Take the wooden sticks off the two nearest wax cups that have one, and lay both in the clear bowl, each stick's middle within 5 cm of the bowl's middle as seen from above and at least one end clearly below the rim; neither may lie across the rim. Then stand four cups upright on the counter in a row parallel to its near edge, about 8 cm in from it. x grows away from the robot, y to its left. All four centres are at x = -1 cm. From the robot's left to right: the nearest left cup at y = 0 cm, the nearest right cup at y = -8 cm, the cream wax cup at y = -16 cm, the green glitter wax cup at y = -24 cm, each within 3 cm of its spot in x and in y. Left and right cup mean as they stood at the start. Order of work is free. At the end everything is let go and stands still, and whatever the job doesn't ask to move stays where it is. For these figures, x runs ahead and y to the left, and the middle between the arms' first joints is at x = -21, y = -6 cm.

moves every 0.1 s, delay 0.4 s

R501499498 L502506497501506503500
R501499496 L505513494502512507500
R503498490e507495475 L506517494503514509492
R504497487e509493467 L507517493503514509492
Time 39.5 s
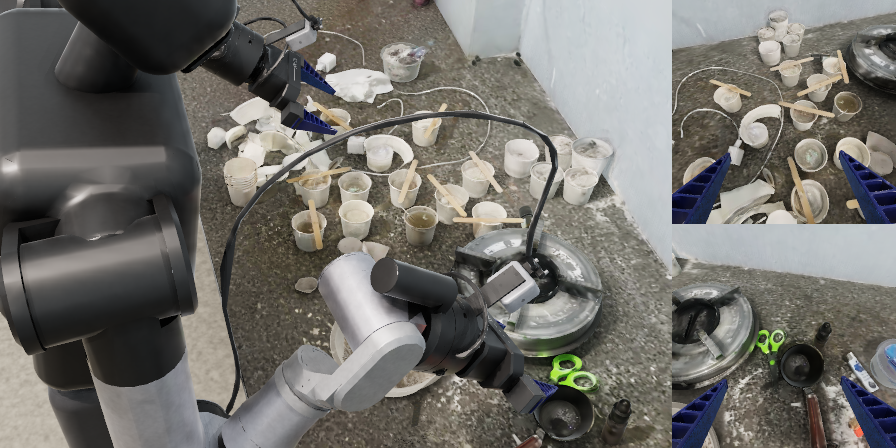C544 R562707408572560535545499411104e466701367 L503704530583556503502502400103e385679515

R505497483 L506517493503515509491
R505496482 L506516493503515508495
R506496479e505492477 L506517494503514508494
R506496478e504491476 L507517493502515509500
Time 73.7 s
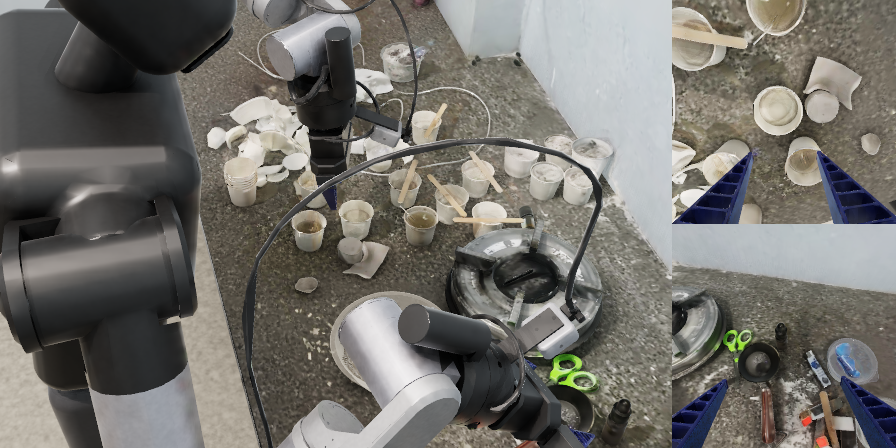C544 R568702389572560535545499411104e471695347 L502725504514599499486501401064e448638545

L491502521500502500500
L494501512
L495502508500502501505
L496504507500502501505
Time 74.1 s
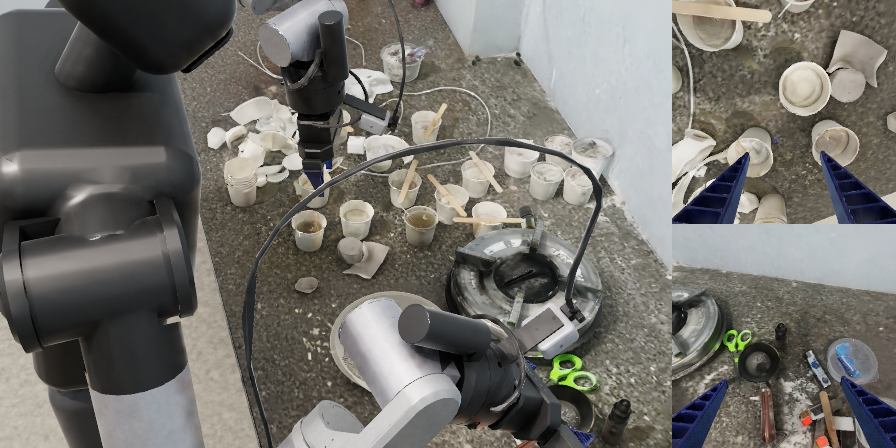C544 R568702389572560535545499411104e471695347 L498725512512599498481500402070e441636548

L496504509
L496504507500501500500
L497503506
L497503506500501501500
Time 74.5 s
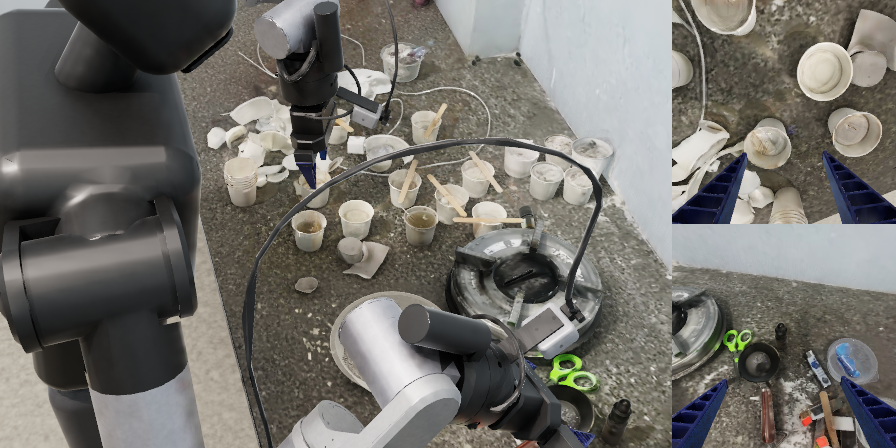C544 R568702389572560535545499411104e471695347 L496726516512599497479500402074e437634549

L498503505
L498502505
L497502505500501500500
L498502503
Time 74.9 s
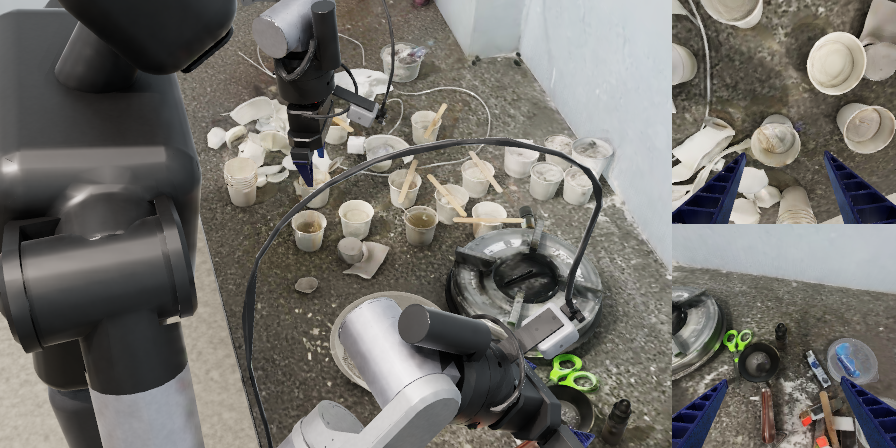C544 R568702389572560535545499411104e471695347 L495727519512599497478500403075e435633549

L498501501
hold
hold
hold
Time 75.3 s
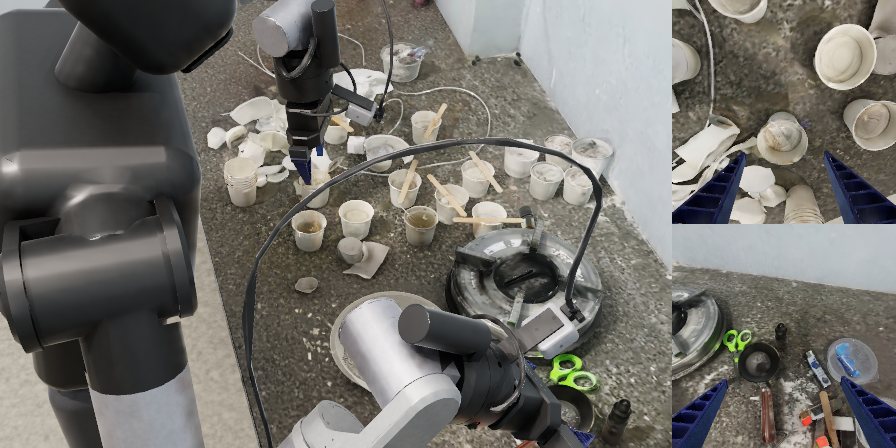C544 R568702389572560535545499411104e471695347 L494728521512599497477500403075e435633549

hold
L499510500
L498520501
L497523500
L499519500
L500510499500500500467
L500504499500500500467
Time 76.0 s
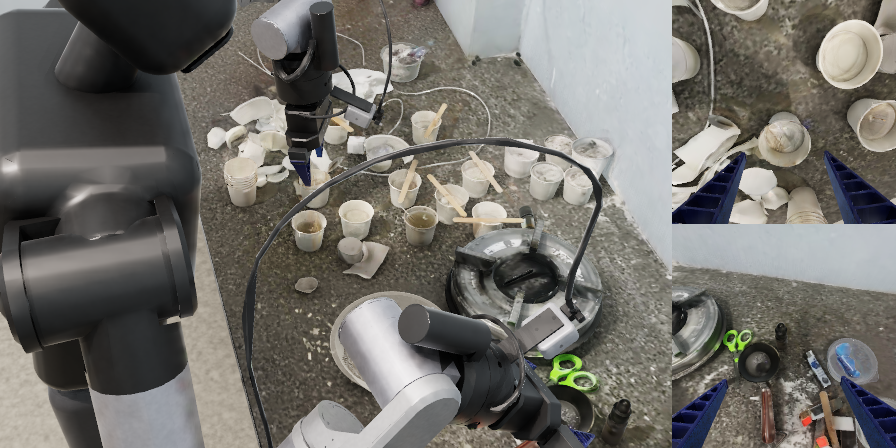C544 R568702389572560535545499411104e471695347 L493732522512599497476500403075e435634549

L501501499500500500479
L501500499499500500487
L501500499499500500487
L500501499500500500487
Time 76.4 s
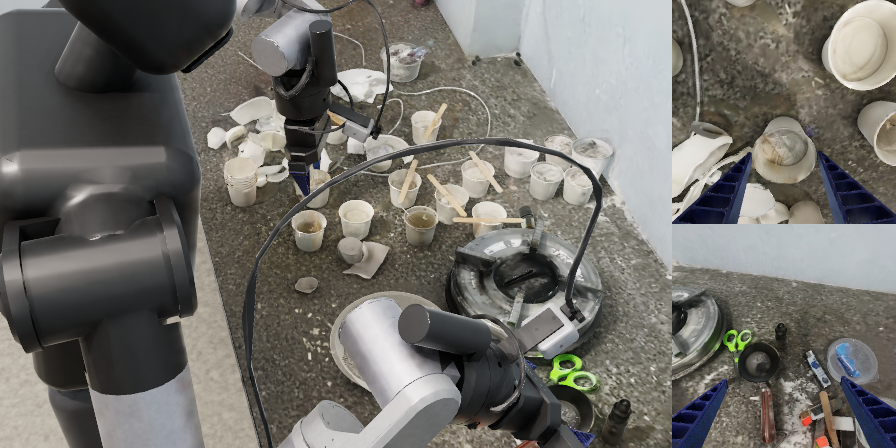C544 R568702389572560535545499411104e471695347 L493736522512599498476501403059e435637549

L500490499
L500480499
L503467501
L503461500
